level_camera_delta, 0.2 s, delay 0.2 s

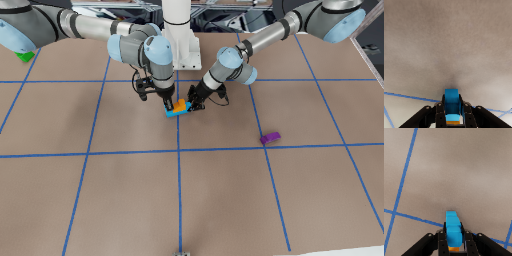R -78 628 390, 0 100 1, -31 -1 95, 31. L 18 679 421, -48 86 -15, 30 0 -95, 32. Camera 703, 4 91 41, 100 -5 0

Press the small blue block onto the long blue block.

R501507500500500500483 L502501500500500499483
